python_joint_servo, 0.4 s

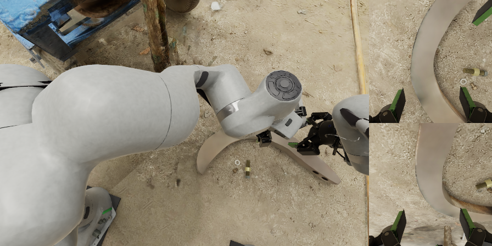R joints -5 -1 -5 -142 38 137 62, 477 -314 145, 11 39 -91, -98 18 -5, 88. L joints -31 20 -16 -113 6 144 17, 449 -179 156, 11 -17 -98, -91 -41 -4, 87. Camera 164 -6 838, 31 10 -95, 33 -95 0
right.servo_j([-0.080, -0.014, -0.090, -2.481, 0.663, 2.399, 1.074])
right.gripper.move(0.088)
left.servo_j([-0.549, 0.358, -0.276, -1.976, 0.100, 2.507, 0.290])
left.gripper.move(0.087)

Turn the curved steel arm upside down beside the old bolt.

right.servo_j([-0.090, -0.046, -0.098, -2.508, 0.602, 2.374, 1.117])
left.servo_j([-0.543, 0.354, -0.284, -1.989, 0.085, 2.507, 0.302])
